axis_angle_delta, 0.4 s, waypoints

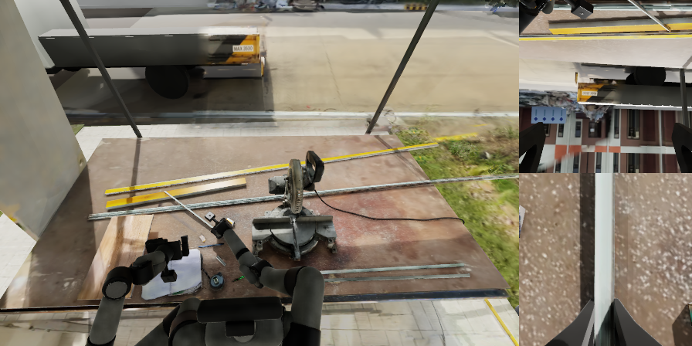R 526 175 23, 31 38 -87, 77 -64 0, 12. L 283 260 418, 80 1 -60, -3 100 -3, 89. Camera -119 -39 1187, 68 -3 -73, -6 -100 -1

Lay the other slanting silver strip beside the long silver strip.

right position: -0.2 -0.3 4.7; rotation: 0.50 0.19 0.84 0.5; gripper: 0.0
